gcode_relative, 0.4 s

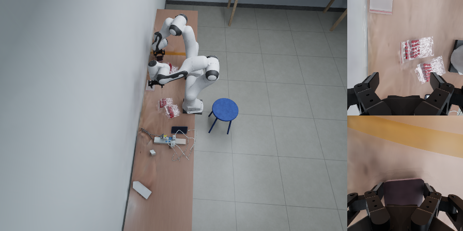R 375 -424 36, -2 9 -100, -98 -19 0, 66. L 320 209 314, -3 1 -100, -99 -11 3, 85. Camera 86 1319 1936, 3 -45 -89, -100 -7 0

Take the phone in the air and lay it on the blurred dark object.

T1 G91 G1 X-8.6 Y63.9 Z56.7 A0.1 B0.3 C-8.5 S45.0
T2 G91 G1 X-19.5 Y-32.8 Z-3.9 A5.1 B7.2 C26.3 S84.9
